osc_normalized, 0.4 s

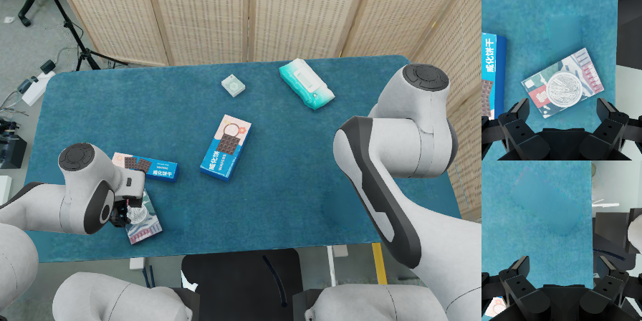R 325 -261 310, -4 -1 -100, -100 1 4, 85. L 279 339 128, 0 -2 -100, -100 1 0, 85. Camera -3 24 1067, 41 0 -91, 1 -100 0

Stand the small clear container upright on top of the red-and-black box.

[0.000, 0.000, 0.000, 0.000, 0.000, 0.000, -1.00, 0.003, -0.006, 0.013, -0.005, 0.001, 0.005, -0.99]
